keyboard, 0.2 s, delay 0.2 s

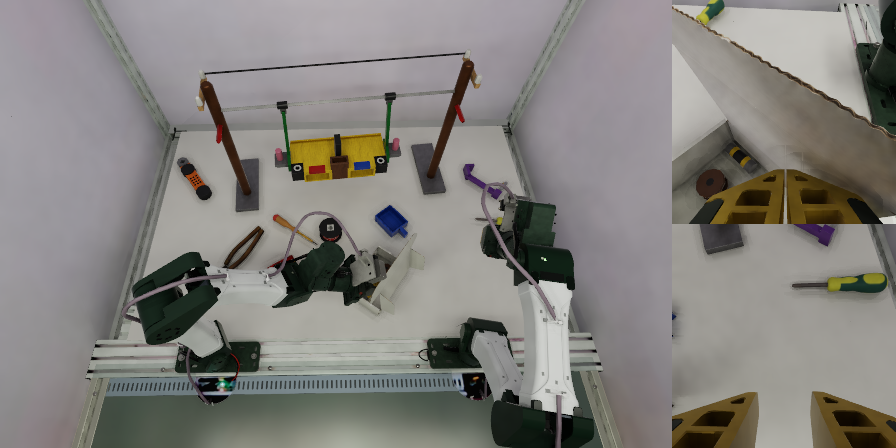R 352 742 386, 12 79 61, 98 -1 -18, 24. L 95 837 317, 90 43 9, 10 -1 -99, 0. Camera 950, -1 87 50, 100 1 0

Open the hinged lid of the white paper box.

R> x1 L> d14 f5 s10 k2 q3 j7
